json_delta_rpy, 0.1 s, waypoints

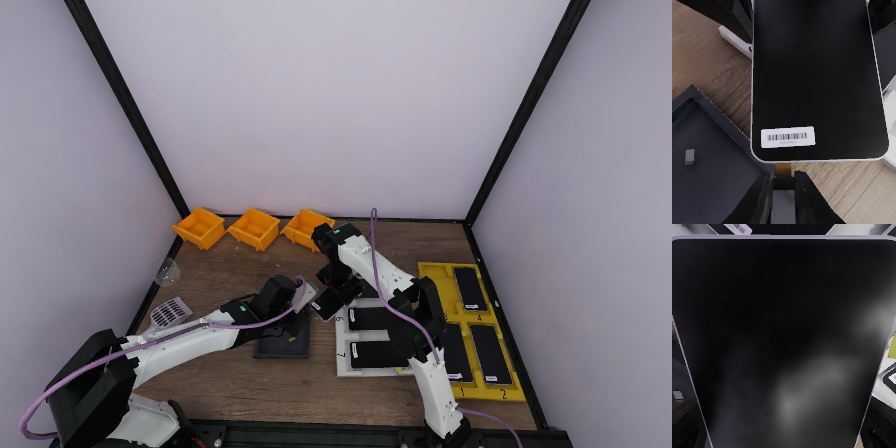R 349 -57 104, -1 0 -100, -71 -71 1, 76. L 290 31 108, 46 -49 -74, -72 -69 1, 11. Camera -83 -48 859, 69 0 -73, 2 -100 1

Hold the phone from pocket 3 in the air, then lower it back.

{"right": {"position": {"x": -0.4, "y": -0.4, "z": 0.0}, "rotation": {"roll": -0.1, "pitch": -0.1, "yaw": -0.7}, "grip": 0.40}, "left": {"position": {"x": 6.2, "y": -7.9, "z": 2.0}, "grip": 0.00}}
